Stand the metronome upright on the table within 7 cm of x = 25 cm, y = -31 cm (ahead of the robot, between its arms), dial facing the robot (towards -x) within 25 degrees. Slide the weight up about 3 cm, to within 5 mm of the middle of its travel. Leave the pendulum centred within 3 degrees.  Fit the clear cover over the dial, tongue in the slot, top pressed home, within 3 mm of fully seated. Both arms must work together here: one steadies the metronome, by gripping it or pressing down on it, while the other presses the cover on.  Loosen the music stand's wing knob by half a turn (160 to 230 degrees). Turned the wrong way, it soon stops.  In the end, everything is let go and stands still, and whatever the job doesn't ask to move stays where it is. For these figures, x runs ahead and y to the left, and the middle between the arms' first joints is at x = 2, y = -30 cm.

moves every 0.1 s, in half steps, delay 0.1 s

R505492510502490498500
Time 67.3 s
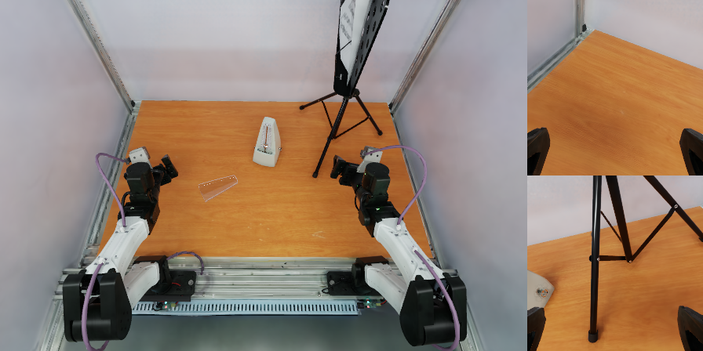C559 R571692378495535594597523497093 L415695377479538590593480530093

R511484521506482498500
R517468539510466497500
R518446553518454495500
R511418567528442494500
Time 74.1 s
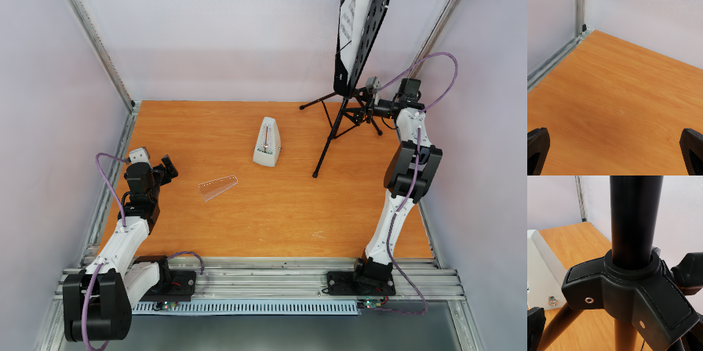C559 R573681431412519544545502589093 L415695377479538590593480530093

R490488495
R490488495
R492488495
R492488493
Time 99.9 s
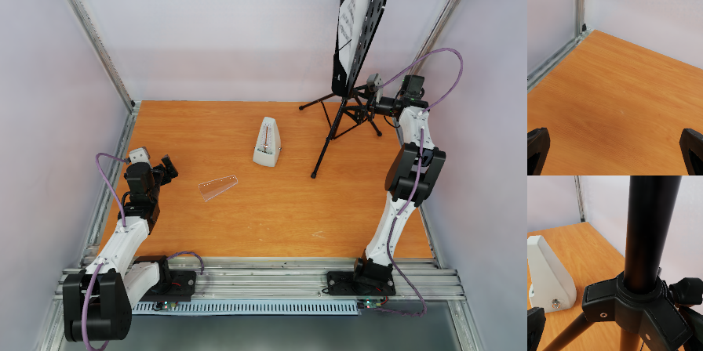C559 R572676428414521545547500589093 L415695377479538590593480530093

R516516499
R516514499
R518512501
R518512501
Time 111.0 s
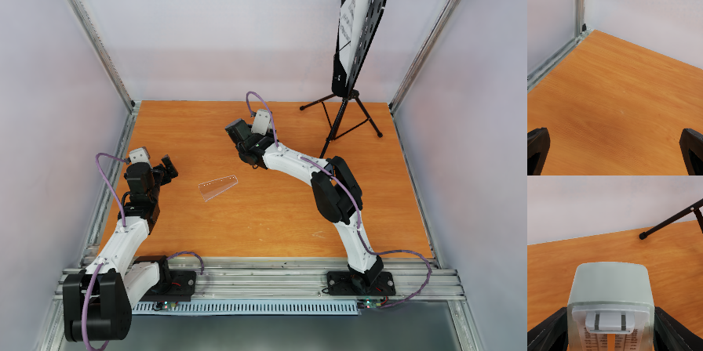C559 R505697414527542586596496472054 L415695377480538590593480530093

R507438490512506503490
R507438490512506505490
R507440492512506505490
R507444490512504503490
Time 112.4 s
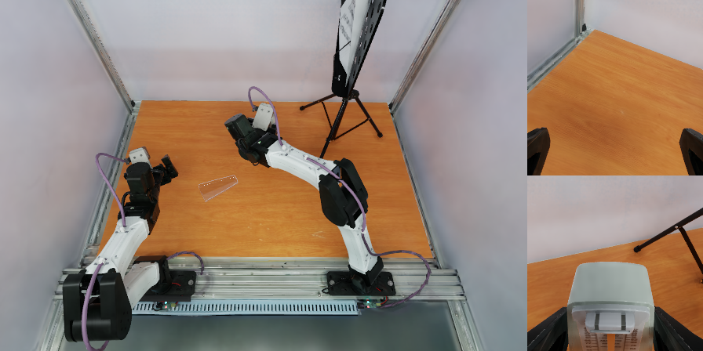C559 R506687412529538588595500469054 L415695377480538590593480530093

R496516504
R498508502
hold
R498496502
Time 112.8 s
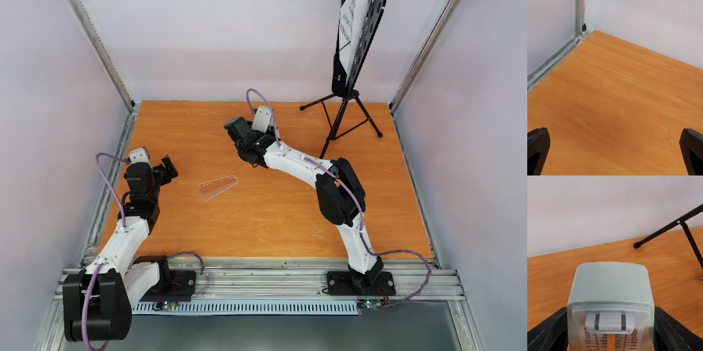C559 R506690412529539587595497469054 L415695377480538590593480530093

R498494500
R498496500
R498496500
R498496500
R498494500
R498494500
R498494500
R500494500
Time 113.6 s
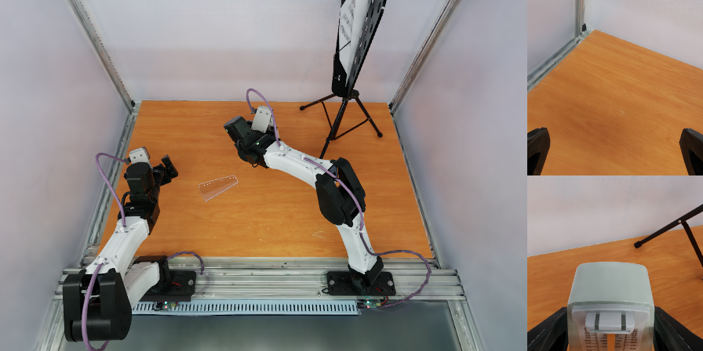C559 R506690412529539587595498470054 L415695377480538590593480530093

R500494500
hold
R500496500
R502496476502494502490
R503496454502486502490
R507498426502478502490
R505490406502472500490
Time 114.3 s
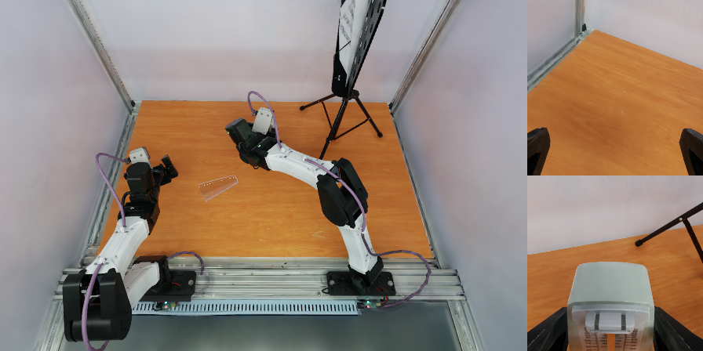C559 R507691410527540588596497472054 L415695377480538590593480530093

R494480417504474504490
R490478419506472506490
R494488417504472506490
R499502424502474504490
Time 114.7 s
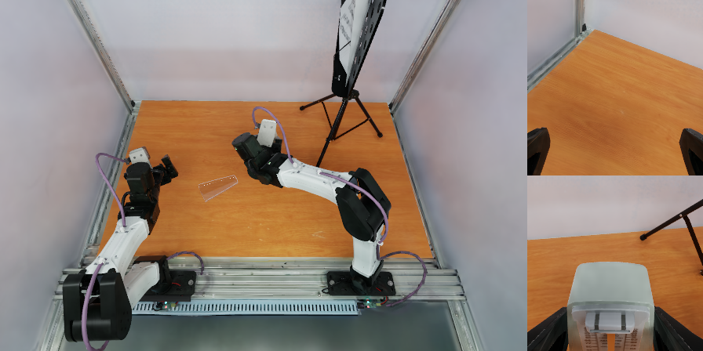C559 R507689396515539591599498485054 L415695377480538590593480530093

R500506418500472502490
R496504416502472504490
R495506421502474504490
R496506418500472502490
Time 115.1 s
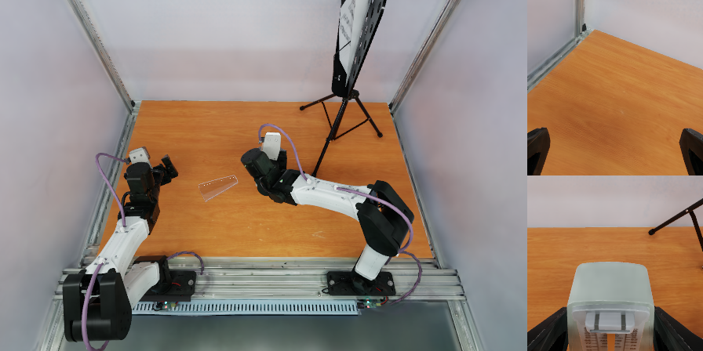C559 R508688384503539592600498497054 L415695377480538590593480530093

R496506416500470502490
R499512424500474502490
R500516420500472502490
R497518426500474502490
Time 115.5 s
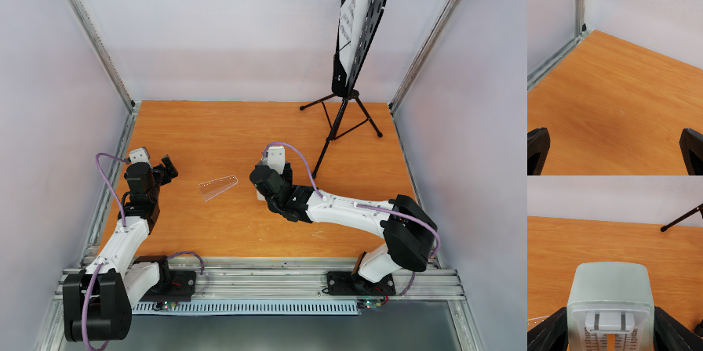C559 R508687372491538592599498510054 L415695377480538590593480530093

R497522428498476500490
R496532442498480500490
R495540458498484500490
R498552470498488498490
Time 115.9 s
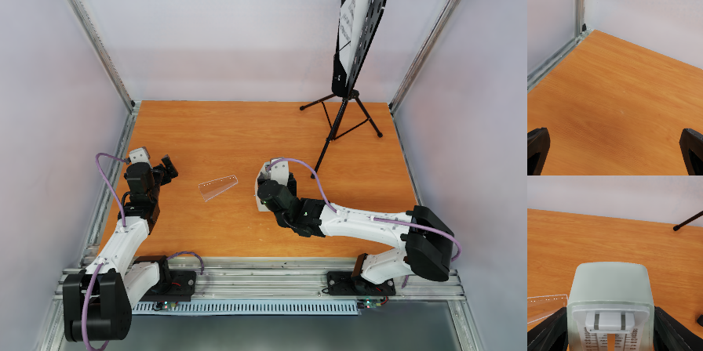C559 R508687362481537591598500521054 L415695377480538590593480530093

R497548480496492498490
R495540486498494500490
R493532491500494504490
R495536492
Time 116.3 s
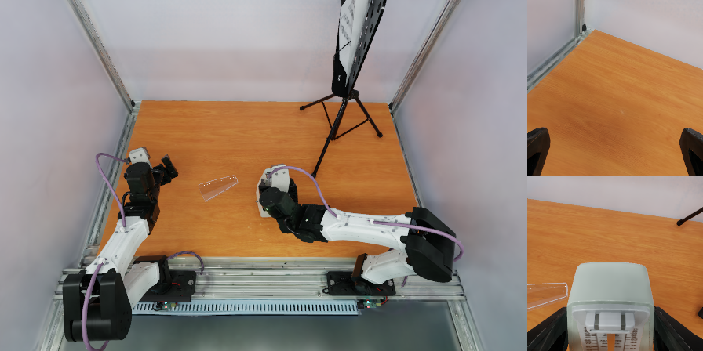C559 R509691360479538590597498523054 L415695377480538590593480530093

R495540492
R494542494
R492542493
R494542494
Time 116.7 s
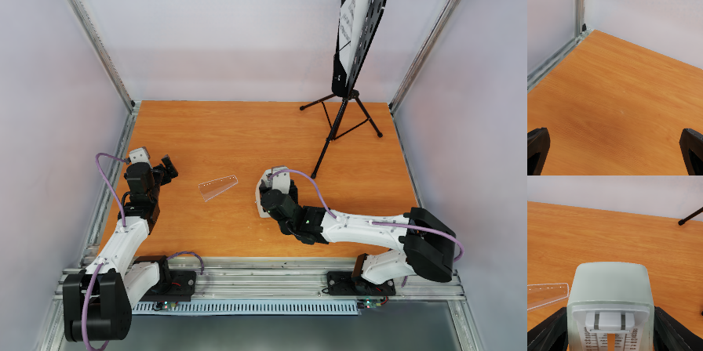C559 R509692360478537590597500523054 L415695377480538590593480530093

R494542494496496496490
R494540494496496496490
R494538494496496496490
R494536494496496496490
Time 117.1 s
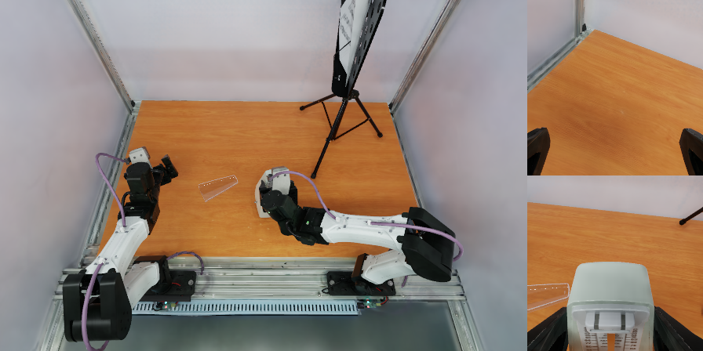C559 R509693360478537590597500523054 L415695377480538590593480530093

R494536494496496496490
R496532494496496496490
R496522494
R496508496
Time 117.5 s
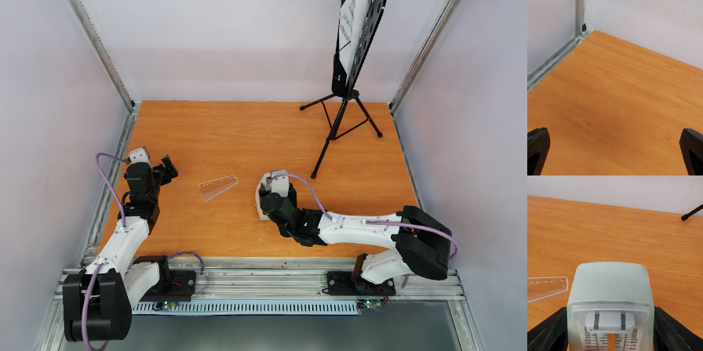C559 R509697359478538590597498524054 L415695377480538590593480530093

R496496500
R498496500
hold
hold
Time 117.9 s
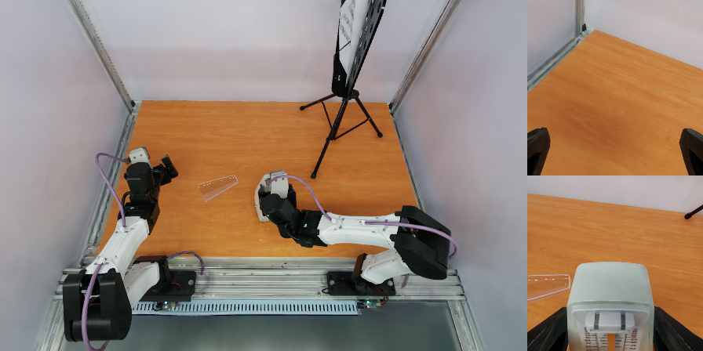C559 R508697359477538589597499525054 L415695377480538590593480530093

hold
R502500500498502500527
R502500500498502500527
R502500500498502500525
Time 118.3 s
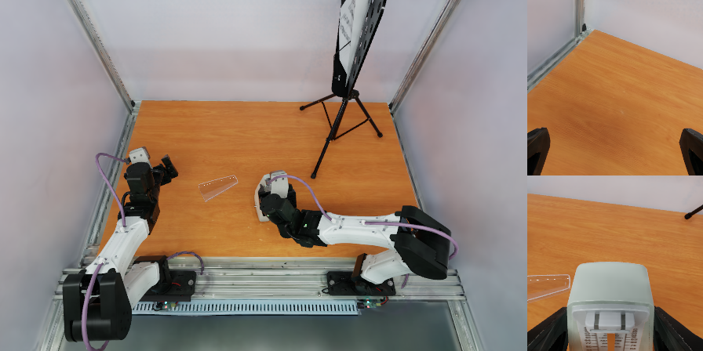C559 R508697359477538590597500525067 L415695377480538590593480530093

R506508498496500496500
R508512497497500492500
R508514497497500492500
R508514497497500492500
R506512496496500494500
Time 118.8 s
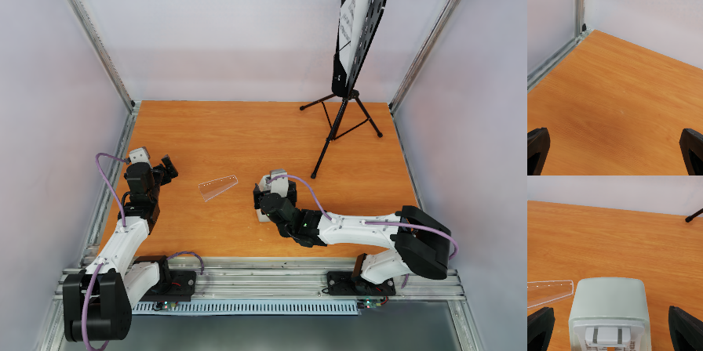C559 R507696359476536590597501525080 L415695377480538590593480530093

R506510496496500494500
R510498479
R511488461
R514480441
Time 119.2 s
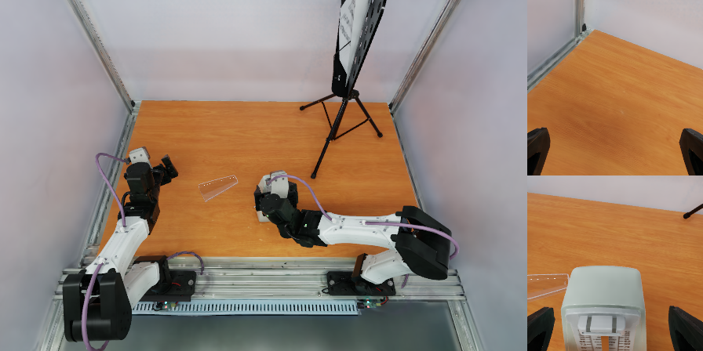C559 R508697358477539589597499525080 L415695377480538590593480530093

R521482431502502502500
R526520442508504501480
R527554454510506499480
R528568476508508495486
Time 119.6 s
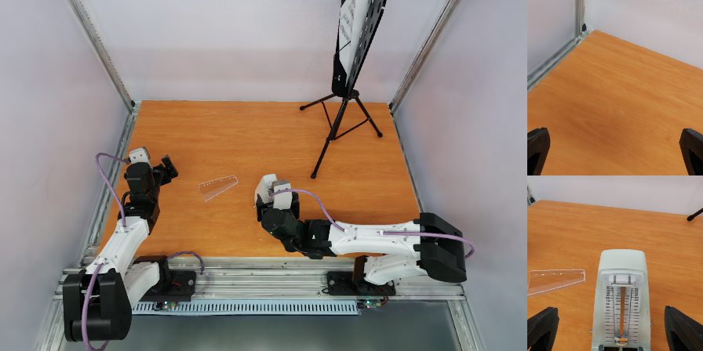C559 R509693347473536589596502528067 L415695377480538590593480530093

R519564491510508499484
R506548500512506505485
R504550502512504507490
R502542500510502505500
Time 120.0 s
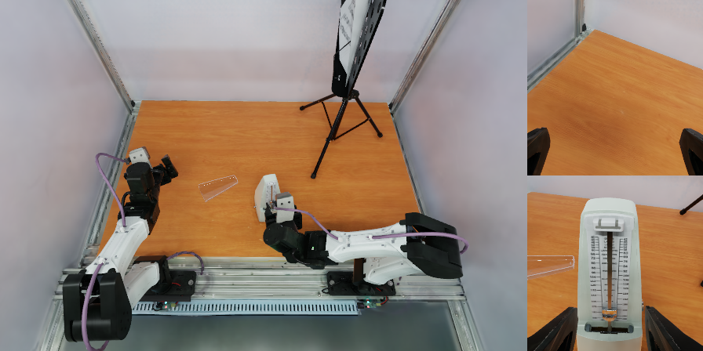C559 R512702345476533591597498526046 L415695377480538590593480530093

R500530502510502505488
R498524502508502505489
R500526502508500503492
R504528502506500500500
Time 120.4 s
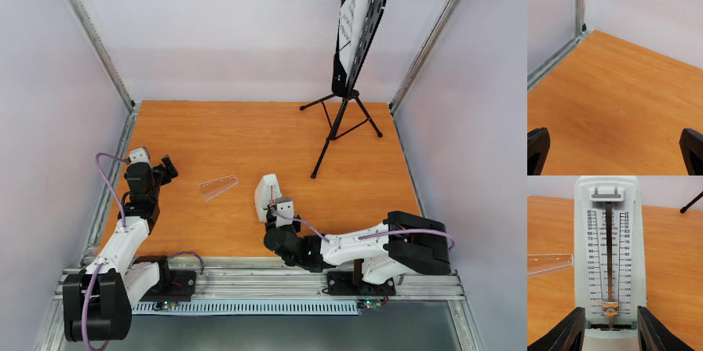C559 R511707345476530592597500525035 L415695377480538590593480530093

R506528502506500498500
R504526502506500498500
R506526502
R508522501
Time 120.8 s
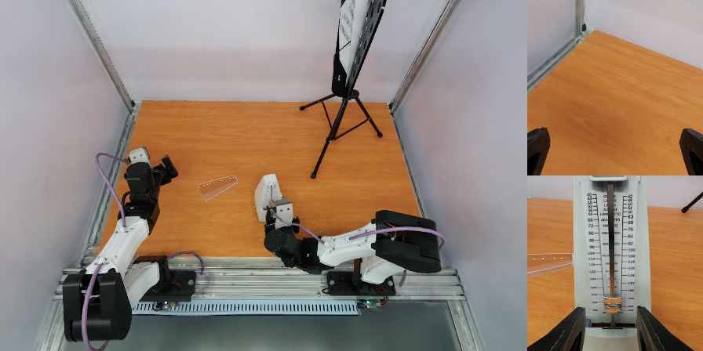C559 R511709346476528593597501525035 L415695377480538590593480530093

R508516501
R508512501
R510514501
R510516499502500494500
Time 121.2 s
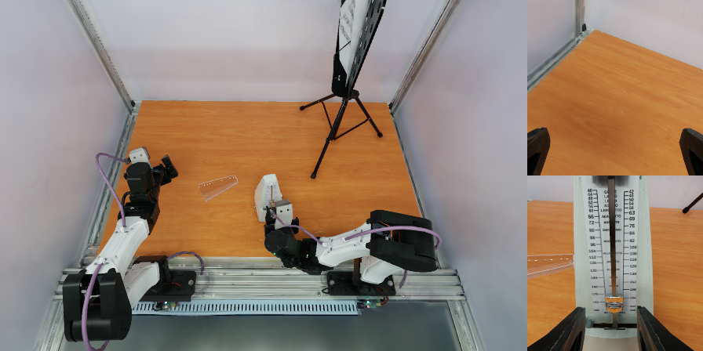C559 R510710346475527593597502525035 L415695377480538590593480530093

R512518499501500492500
R510516499500500494500
R506508500
hold
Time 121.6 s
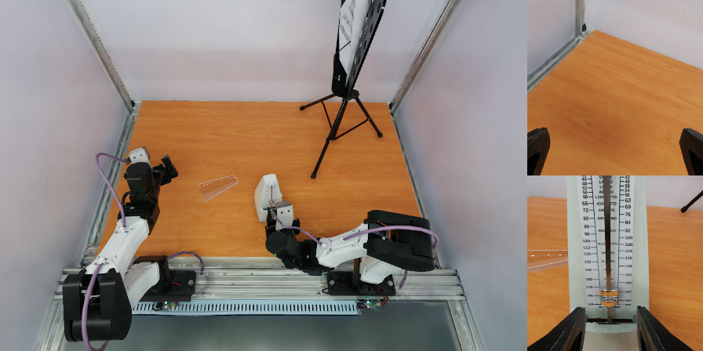C559 R512711345476527593597500525035 L415695377480538590593480530093

hold
hold
hold
R495506508500500500495
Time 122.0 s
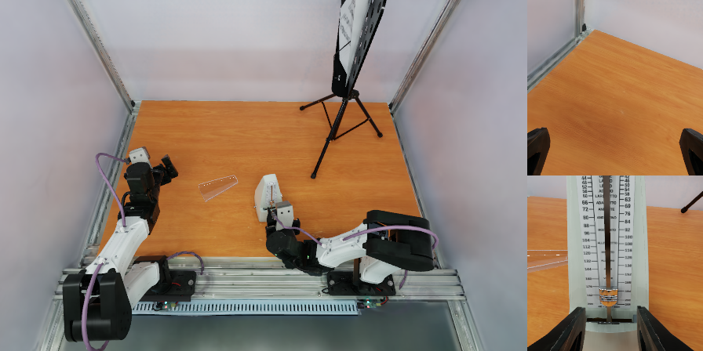C559 R512711345476527593597500525035 L415695377480538590593480530093

R493510514500500500495
R489512517500500500495
R489506519
R487500519
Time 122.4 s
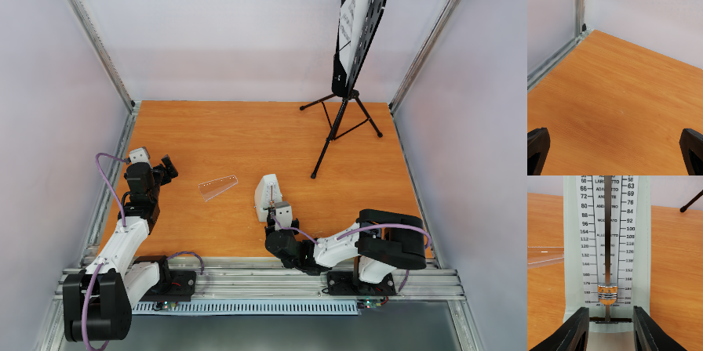C559 R512714347477527594597497524030 L415695377480538590593480530093

R483496519500496506500
R481496519498496506500
R479496519498494506500
R479492515498494506500
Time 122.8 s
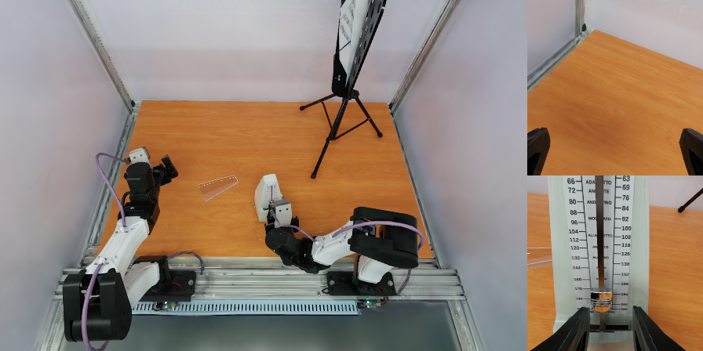C559 R512715349479527594597497523029 L415695377480538590593480530093

R479490511500494506500
R479488507500494506495
R479488507500496506495
R481490507499496508495
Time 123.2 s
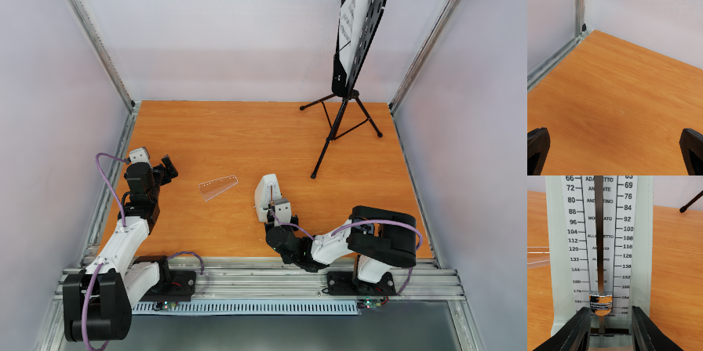C559 R511715350478527594597496524026 L415695377480538590593480530093

R483490507499498508495
R484490505499498508495
R488490503500498506495
R492494501500498504495
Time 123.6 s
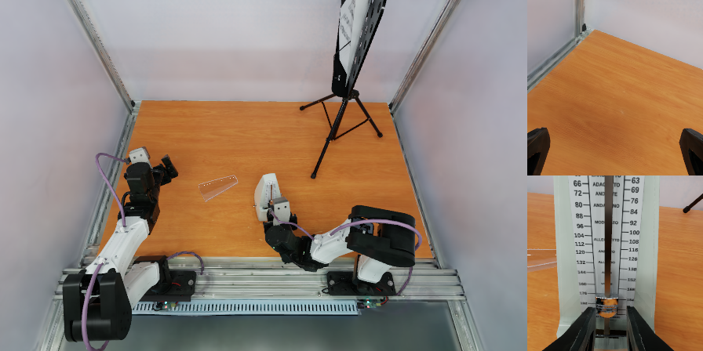C559 R510714350476527593597498525020 L415695377480538590593480530093

R498498500498500502495
R500500500498500500495
R500500498500500500495
R502500498500500498495
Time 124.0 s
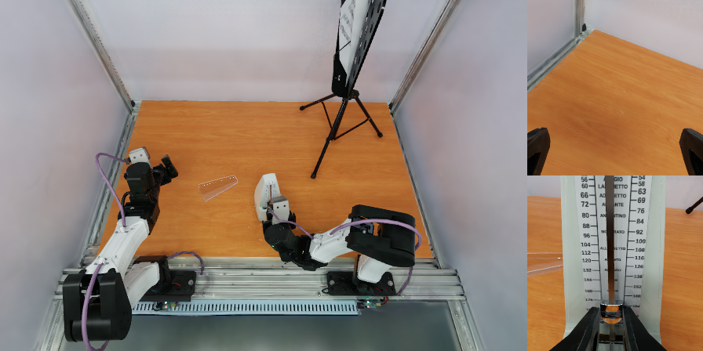C559 R509714351475526593597499526015 L415695377480538590593480530093

hold
R502502498500500500508
hold
hold
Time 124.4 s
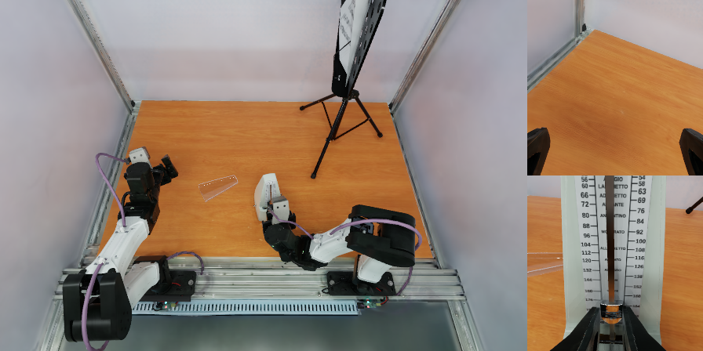C559 R509714351475526593597499526015 L415695377480538590593480530093

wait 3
R502494500
R502488500
R500480502
R500476504
R500474504
